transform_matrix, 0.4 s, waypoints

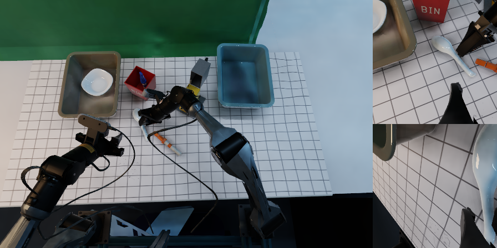R 371 118 53, -18 69 -70, 16 -68 -72, 24. L 274 189 205, 59 -24 -77, -37 -93 0, 42. Camera 73 -32 878, 33 -2 -94, -3 -100 1
right matrix: 0.971 0.164 -0.176 0.371 0.241 -0.679 0.694 0.118 -0.006 -0.716 -0.698 0.053; gripper: 0.024
left matrix: 0.714 -0.371 0.594 0.274 -0.283 -0.929 -0.239 0.189 0.640 0.003 -0.768 0.205; gripper: 0.042

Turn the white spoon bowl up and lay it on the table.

right matrix: 0.973 0.157 -0.167 0.370 0.229 -0.686 0.691 0.127 -0.006 -0.711 -0.704 0.026; gripper: 0.023
